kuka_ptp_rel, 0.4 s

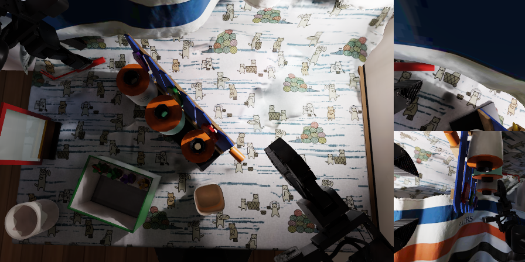R joints 62 -20 -2 -124 98 -18 -31, 199 -117 228, 81 58 -11, 4 15 99, 64. L joints -23 43 -29 -73 -13 25 -63, 463 354 68, 14 -31 -94, -91 -41 -1, 44. Camera 157 24 691, 15 2 -99, 2 -100 -1

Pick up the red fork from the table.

L: PTP_REL {A1 -0.38, A2 -0.70, A3 -0.30, A4 1.55, A5 -0.27, A6 -0.91, A7 0.37}
L: GRIP(40.0)
